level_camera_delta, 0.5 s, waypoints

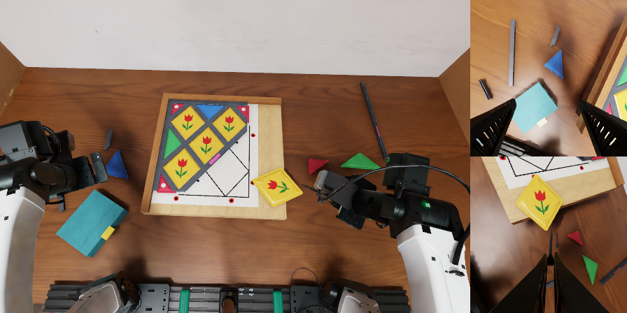R 237 595 181, -34 85 41, 42 -25 87, 10. L -354 577 224, -15 91 39, 93 0 37, 91. Camera 751, 1 90 43, 100 -2 0

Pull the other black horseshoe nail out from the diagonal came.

R532591477517528537496 L500500500
